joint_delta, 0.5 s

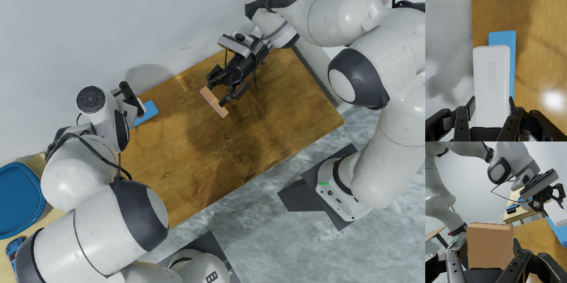R joints 18 24 -18 -126 74 84 -125, 421 -36 214, -30 94 -15, 87 21 -45, 76. L joints 4 19 -8 -133 14 163 74, 578 254 78, 21 0 -98, -98 -1 -21, 58. Camera 125 140 1103, 20 -12 -97, -51 -86 0

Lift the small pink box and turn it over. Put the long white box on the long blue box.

R473554535511604444531460 L499496501497501499499460
